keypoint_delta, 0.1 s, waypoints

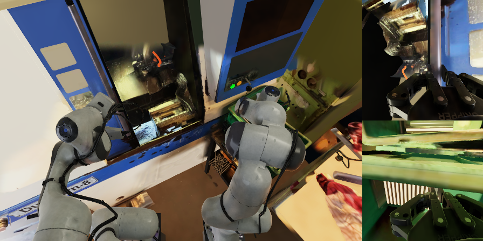R 424 1014 659, 9 98 16, -80 17 -57, 11. L -311 681 535, 7 66 75, -99 14 -3, 24. Camera 1164, -2 83 55, 100 3 0

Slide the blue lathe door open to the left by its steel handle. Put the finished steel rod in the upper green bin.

R498501501497501495515498508 L479500488511498499465506499
